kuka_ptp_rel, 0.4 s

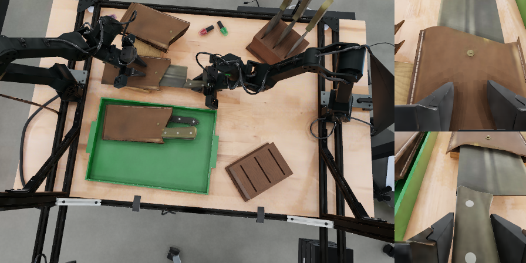R joints -8 114 50 32 -8 -3, 58 27 47, 1 84 -54, 100 -2 -1, 30. L joints 41 64 18 -7 30 33, 94 212 58, -3 -73 -68, -100 5 0, 28. Camera -298 0 967, 20 1 -98, 8 -100 1

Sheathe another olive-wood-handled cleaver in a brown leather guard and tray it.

R: PTP_REL {A1 0.37, A2 3.70, A3 6.11, A4 -2.39, A5 0.30, A6 0.22}
R: GRIP(0.0)
L: PTP_REL {A1 0.01, A2 0.08, A3 0.04, A4 0.03, A5 0.00, A6 0.02}
L: GRIP(27.8)
